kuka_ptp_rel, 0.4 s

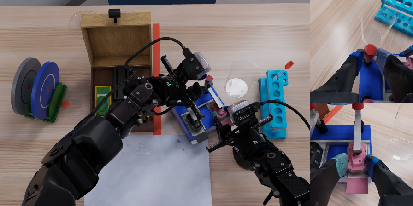R joints 6 36 -39 66 31 7 10, 334 -149 61, 79 40 -46, 45 -89 0, 24. L joints -44 3 60 32 -27 -26 3, 393 -115 112, 40 -76 -51, -88 -47 0, 16. Camera 29 10 901, 36 0 -93, -1 -100 0

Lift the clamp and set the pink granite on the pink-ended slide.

R: PTP_REL {A1 0.35, A2 0.02, A3 -0.20, A4 -0.59, A5 -0.13, A6 0.66, A7 0.17}
R: GRIP(43.8)
L: PTP_REL {A1 0.05, A2 -0.08, A3 0.12, A4 0.54, A5 0.05, A6 0.39, A7 0.81}
L: GRIP(46.2)
